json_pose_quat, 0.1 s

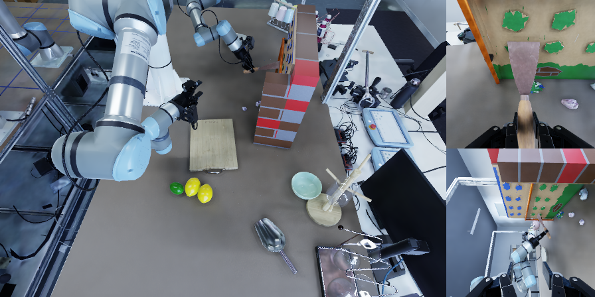R 270 -334 328, 52 85 -3, -1 -4 -100, 55. L 529 97 128, 62 -8 -78, -13 -99 0, 28. Camera 420 -1129 1000, -3 58 -82, 100 6 1
{"right": {"position": [0.270, -0.334, 0.328], "rotation": [0.668, -0.694, 0.189, -0.192], "gripper": 0.055}, "left": {"position": [0.529, 0.097, 0.128], "rotation": [0.019, 0.943, -0.061, 0.328], "gripper": 0.028}}

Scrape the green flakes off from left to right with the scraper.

{"left": {"position": [0.532, 0.098, 0.129], "rotation": [0.018, 0.942, -0.060, 0.331], "gripper": 0.000}}
